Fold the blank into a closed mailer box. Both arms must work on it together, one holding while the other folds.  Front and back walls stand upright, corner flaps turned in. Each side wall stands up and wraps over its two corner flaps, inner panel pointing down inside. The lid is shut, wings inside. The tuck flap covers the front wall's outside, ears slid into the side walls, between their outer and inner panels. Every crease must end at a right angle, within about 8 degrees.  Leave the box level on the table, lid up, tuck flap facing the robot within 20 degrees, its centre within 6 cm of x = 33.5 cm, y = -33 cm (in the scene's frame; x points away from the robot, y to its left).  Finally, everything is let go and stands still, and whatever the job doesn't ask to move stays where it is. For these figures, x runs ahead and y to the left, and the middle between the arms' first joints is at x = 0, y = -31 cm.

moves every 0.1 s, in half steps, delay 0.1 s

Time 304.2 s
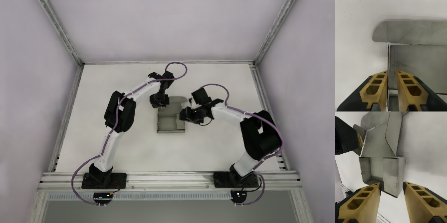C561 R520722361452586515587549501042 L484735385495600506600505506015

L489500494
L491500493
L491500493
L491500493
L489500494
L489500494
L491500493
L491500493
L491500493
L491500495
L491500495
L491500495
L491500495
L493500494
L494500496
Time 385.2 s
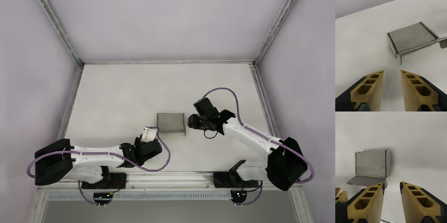C561 R529711350472589535596529502029 L475723340516563576594513469031

R445514485465492493495 L503496503507558517506
R448516482464492491500 L504496500507560517500
R451518479463492489495 L501502497506560519505
R452518478461492490500 L499508492504562520500
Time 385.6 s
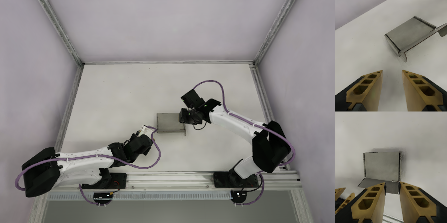C561 R517710355472593526596528503024 L472723341525564572584522451038

R460528486476496488500 L495516487500562522505
R468536495491502488500 L493520483496564523500
R478550483494502485500 L498512484498564522506
R480554482495502483500 L503506486498566518500
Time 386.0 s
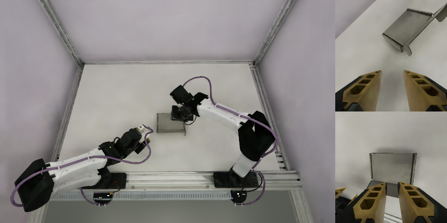C561 R508711357474595520597526503021 L467723343532567567570531435044

R480554482496502484500 L509492490503566514505
R479552485496504484500 L514478497508568510500
R495528472500504489500 L517486493504568509505
R512506459504506494500 L517494493499570509500
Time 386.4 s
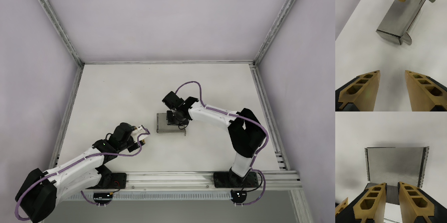C561 R504718354480596519598520504021 L463725343539572558551536422050

R520500453507506497500 L514496492499570509506
R527498448507506497500 L512492491501570508500
R520498458507506497500 L513484490506570504505
R516504465507506497500 L514478492507568501500
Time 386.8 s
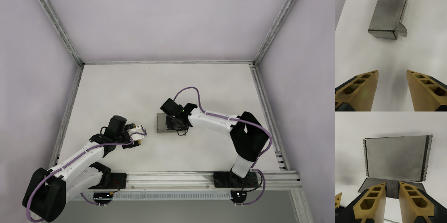C561 R503719348481595522598519503021 L461726343544577546528536411056

R518512469507506495500 L519478493510554498500
R522516468507504495500 L522478491512540493500
R520516470507504495500 L524480490510528492500
R520516475507504497500 L521482494507520491500
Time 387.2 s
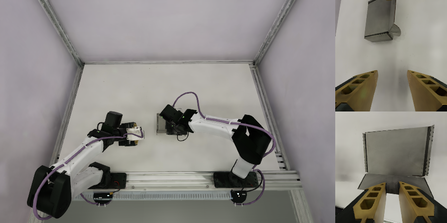C561 R503721344481595526598519503021 L460725343549578539509540409058

R519518477507504497500 L520482496504516490500
R519520477507504497500 L520482496504514488500
R518524480507504495500 L520482496504512488500
R519526484507504495500 L520482496504512488500
